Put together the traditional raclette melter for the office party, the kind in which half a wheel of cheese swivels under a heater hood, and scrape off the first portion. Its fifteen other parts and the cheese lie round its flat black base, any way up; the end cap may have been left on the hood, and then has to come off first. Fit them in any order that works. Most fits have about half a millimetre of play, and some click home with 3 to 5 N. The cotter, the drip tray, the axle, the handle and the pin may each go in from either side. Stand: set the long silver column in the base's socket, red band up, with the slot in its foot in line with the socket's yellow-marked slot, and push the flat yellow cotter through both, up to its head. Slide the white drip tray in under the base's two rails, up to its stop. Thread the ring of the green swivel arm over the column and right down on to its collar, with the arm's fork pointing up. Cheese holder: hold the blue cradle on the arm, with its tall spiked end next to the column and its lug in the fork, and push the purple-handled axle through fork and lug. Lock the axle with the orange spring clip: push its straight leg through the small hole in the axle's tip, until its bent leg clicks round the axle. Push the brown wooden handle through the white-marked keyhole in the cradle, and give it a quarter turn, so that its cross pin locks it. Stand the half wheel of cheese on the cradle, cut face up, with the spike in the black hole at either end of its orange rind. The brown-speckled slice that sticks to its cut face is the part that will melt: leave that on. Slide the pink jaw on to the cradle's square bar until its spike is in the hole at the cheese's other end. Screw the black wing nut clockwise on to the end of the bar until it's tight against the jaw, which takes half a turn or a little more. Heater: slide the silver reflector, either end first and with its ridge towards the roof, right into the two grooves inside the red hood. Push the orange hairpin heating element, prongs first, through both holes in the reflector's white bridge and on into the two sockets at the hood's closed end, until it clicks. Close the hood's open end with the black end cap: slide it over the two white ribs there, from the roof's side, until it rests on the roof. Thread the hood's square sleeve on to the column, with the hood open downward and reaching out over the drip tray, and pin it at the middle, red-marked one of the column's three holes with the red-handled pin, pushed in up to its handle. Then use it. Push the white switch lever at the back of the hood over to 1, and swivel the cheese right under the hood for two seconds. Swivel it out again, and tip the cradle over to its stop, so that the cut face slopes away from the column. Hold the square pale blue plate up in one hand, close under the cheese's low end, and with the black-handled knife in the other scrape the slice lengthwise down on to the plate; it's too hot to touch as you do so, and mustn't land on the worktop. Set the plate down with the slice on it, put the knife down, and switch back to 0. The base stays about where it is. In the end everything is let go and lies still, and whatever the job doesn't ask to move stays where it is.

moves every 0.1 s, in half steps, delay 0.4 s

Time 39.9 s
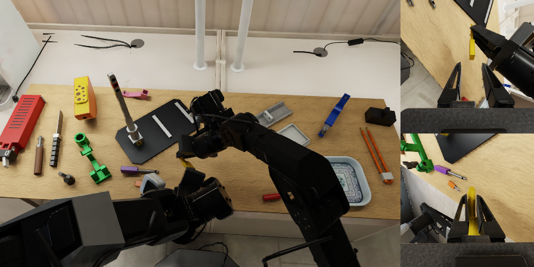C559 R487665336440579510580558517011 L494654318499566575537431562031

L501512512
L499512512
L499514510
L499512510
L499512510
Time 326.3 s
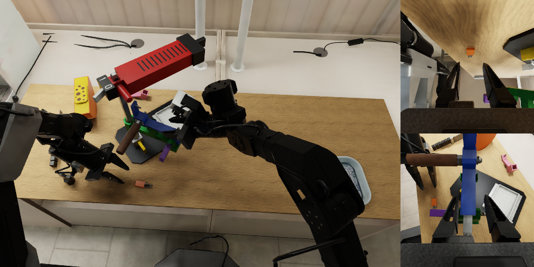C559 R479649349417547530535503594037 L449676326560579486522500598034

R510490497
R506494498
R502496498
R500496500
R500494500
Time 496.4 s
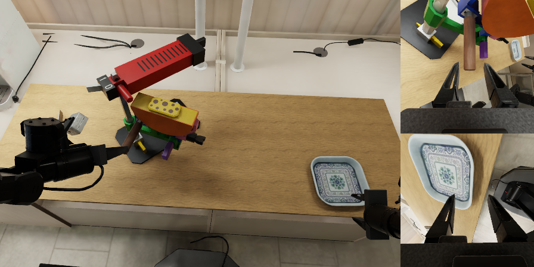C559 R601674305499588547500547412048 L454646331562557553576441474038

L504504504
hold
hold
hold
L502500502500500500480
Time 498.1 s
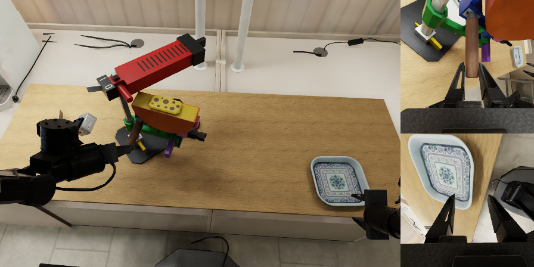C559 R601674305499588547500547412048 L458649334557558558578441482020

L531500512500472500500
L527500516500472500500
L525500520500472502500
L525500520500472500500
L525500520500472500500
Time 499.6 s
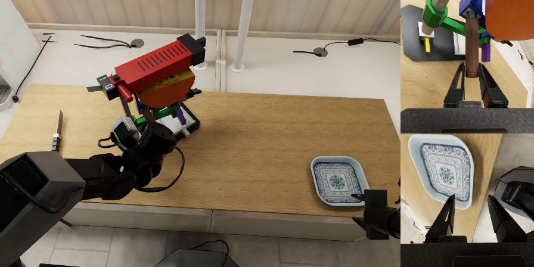C559 R601674305499588547500547412048 L474649346500558581569441542020

L507498516500486500500
L505500514502488500500
L503500508
L502498504
L500498504
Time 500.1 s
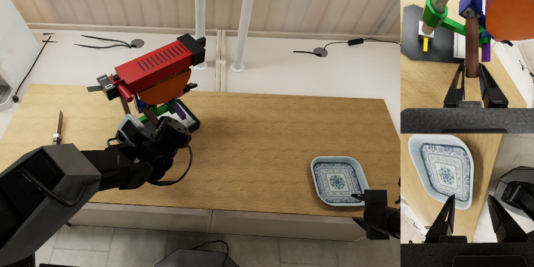C559 R601674305499588547500547412048 L476649349490558581564442550020

L500498504
hold
hold
hold
hold
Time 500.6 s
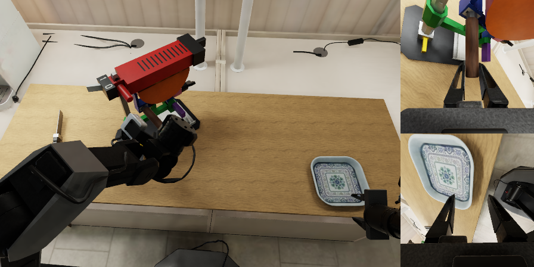C559 R601674305499588547500547412048 L476649350487558580562442552020

L496498496500506500500
L491496491500512500500
L489498489500512500500
L489498489500510500500
L493500490500506500500
L494500494
L496500494
L496500494
L496500494
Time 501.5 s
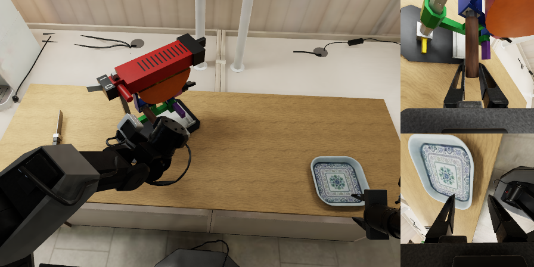C559 R601674305499588547500547412048 L475649349494558582565440547020

L496500496
L498500496
hold
hold
hold
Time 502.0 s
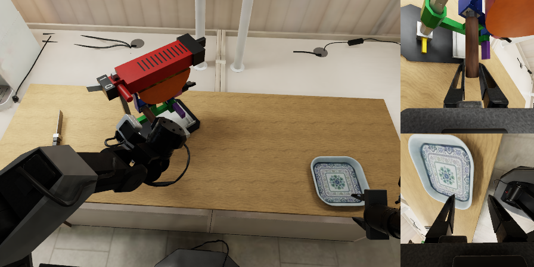C559 R601674305499588547500547412048 L475649348494557582565440546020

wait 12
L496500494500508500500
L493500486500518502500
L488498479500526500500
L486498475500528498500
L482498473500530498500
L478500475502530498500
L480500475500530498500
L480500475500530500500
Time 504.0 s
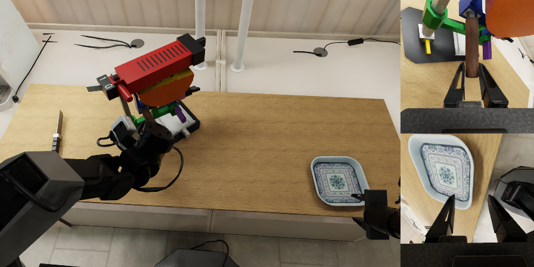C559 R601674305499588547500547412048 L473649345504558581573442537020

L476500478500530500500
L475500480500530498500
L475500482500530498500
L473500482500530498500
L471500484498530498500
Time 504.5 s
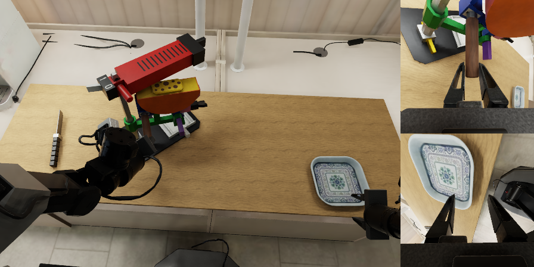C559 R601674305499588547500547412048 L468649338529558576581442513020

L471502484498530498500
L471500490498530500500
L471500492498530500500
L472500494498530498500
L470500494498530496500
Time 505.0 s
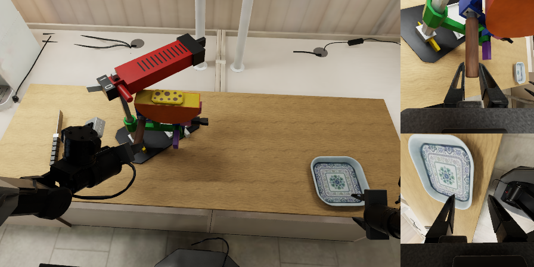C559 R601674305499588547500547412048 L461649335549558565581442490020

L470502496498530496500
L472502498498528498500
L482502499498516498500
L486500501496512496500
L486500499498516498500
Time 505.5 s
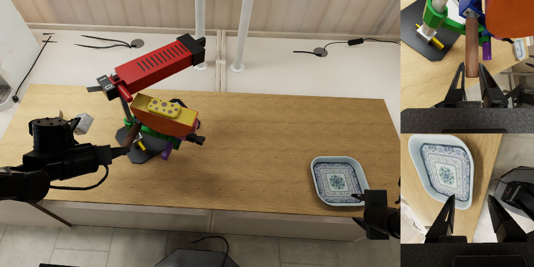C559 R601674305499588547500547412048 L454649333565558550575443468020

L486500499496516496500
L488500499498514496500
L488502499498514496500
L488502501496514498500
L492500501496510498500
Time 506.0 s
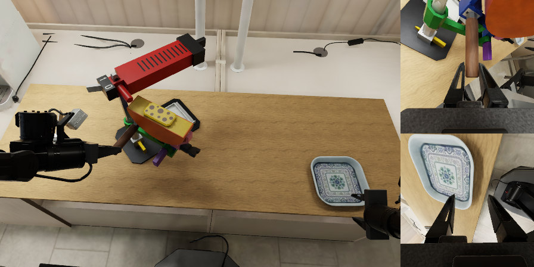C559 R601674305499588547500547412048 L450649333571558539570443457020

L496500498496504496500
hold
hold
hold
hold
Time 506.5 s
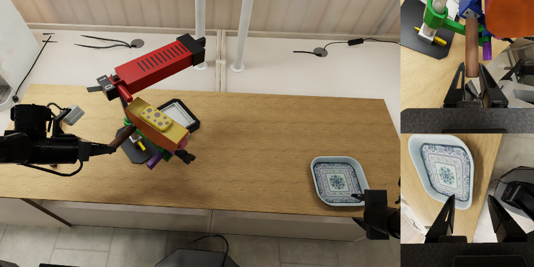C559 R601674305499588547500547412048 L447648333575558532566443451020

hold
hold
hold
hold
L504496496504502506500
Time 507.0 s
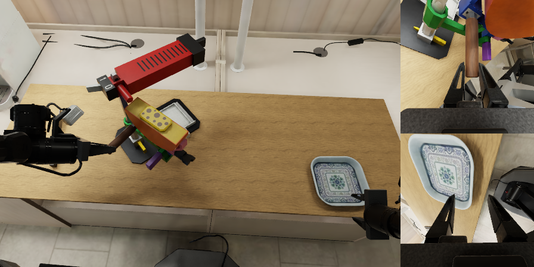C559 R601674305499588547500547412048 L447649333575558532565442451020

L508492493509502511500
L511484491513500515500
L513480491513502517500
L515476489515504515500
L515476489515504515500
L515480491515502515500
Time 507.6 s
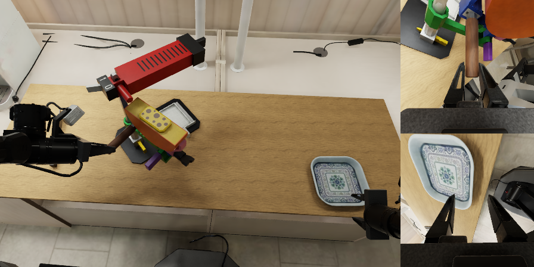C559 R601674305499588547500547412048 L447648333572561534568448449020

L515482491515502515500
L515484491515502517500
L517484491515502517500
L517484491515502515500
L517484491515502515500
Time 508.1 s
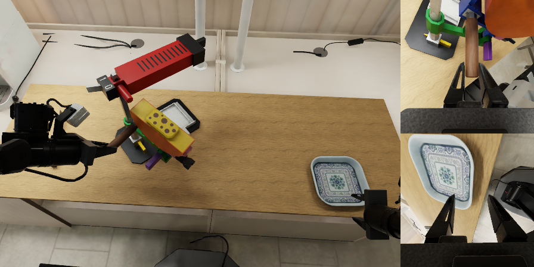C559 R601674305499588547500547412048 L449644331562567542575466444020

L516486493515502517500
L516484493515500517500
L516486493515500517500
L517486491515502515500
L517486491513502513500
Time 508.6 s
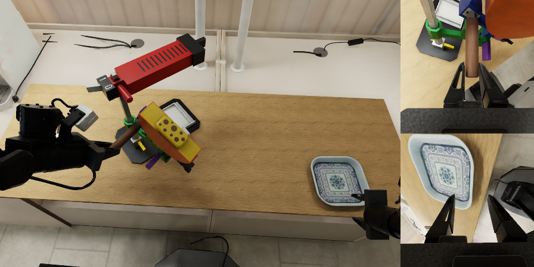C559 R601674305499588547500547412048 L452640329552570549579484440020

L516488493511502511500
L514490495506504504500
L512492495504504500500
L512492495
L512492495
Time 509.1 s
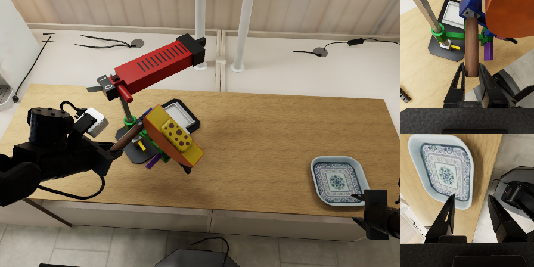C559 R601674305499588547500547412048 L454639327540572557581501441020

L512494497
L510494497
L510494497
L508494497
L508496497
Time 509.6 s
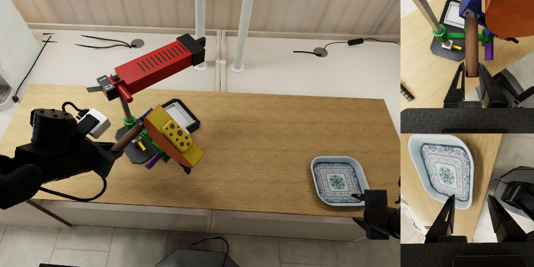C559 R601674305499588547500547412048 L454638327540572558581503441020

L506494498
L506496498502502498514
L506496498502502498514
L500498500500500500508
L496502504
L496502504
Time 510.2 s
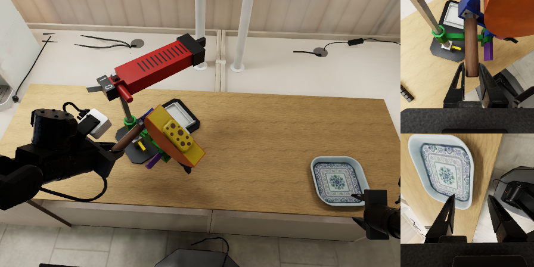C559 R601674305499588547500547412048 L455638327541571557580502440026

L496500504
L496500504
L498500504
L485482487
L474460472
L456466471504490498500
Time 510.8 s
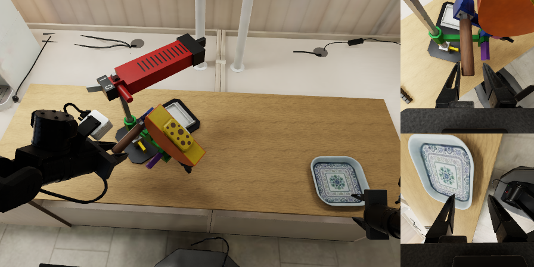C559 R601674305499588547500547412048 L456638326542571557579502439034

L446486478506482498500
L439522490500476498500
L438540508500474498500
L441546514500474500500
L441548518500474500500
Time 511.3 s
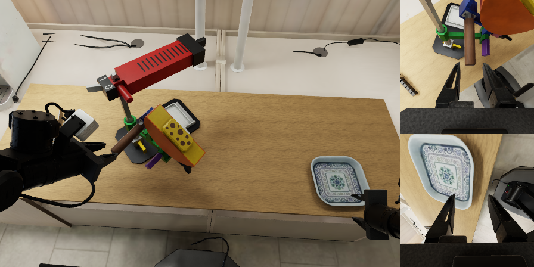C559 R601674305499588547500547412048 L449632321540570560582502443034

L441548522500476498500
L440550524500476498500
L459536515498484500500
L459534515498484500500
L448534524502480498500
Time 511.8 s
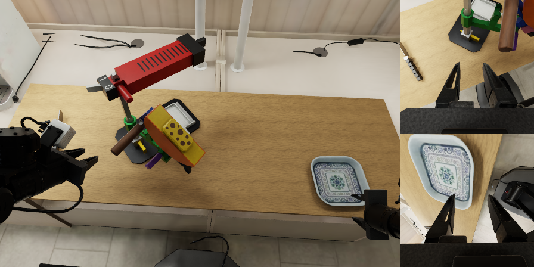C559 R601674305499588547500547412048 L436641325528568568591502460034

L438546524500476498500
L459536513498484498500
L459532513498486500500
L447534522502482500500
L438544524500478498500
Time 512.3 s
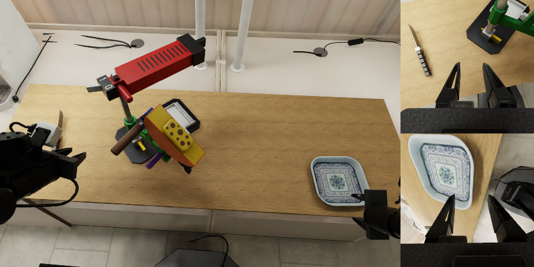C559 R601674305499588547500547412048 L423650332517566573597501477034

L457536513498484498500
L457532513498486500500
L449534520500484500500
L438546524500482498500
L459534513498488498500
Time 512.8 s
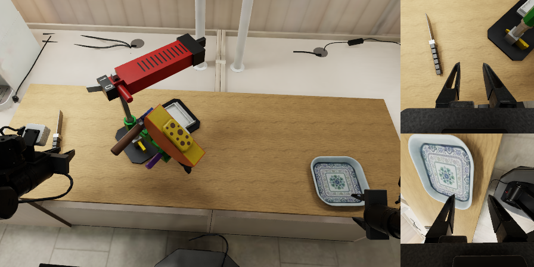C559 R601674305499588547500547412048 L412658336507566575599500490034

L461534513498488498500
L456532523502486500500
L452540523500486500500
L461534519500490500500
L471526518502492500500
